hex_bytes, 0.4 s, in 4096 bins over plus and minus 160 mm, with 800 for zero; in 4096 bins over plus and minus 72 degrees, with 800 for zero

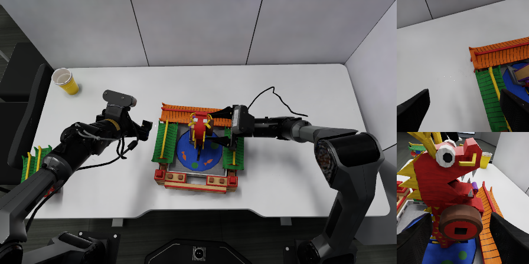R 29 717 350, -95 27 15, 12 -10 99, 71. L -198 659 344, 19 78 59, 95 1 -32, 90. Camera 852, -2 91 42, 100 2 0

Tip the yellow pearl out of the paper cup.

80B80A69F7F17F47FE4717F1306ABE923950702173
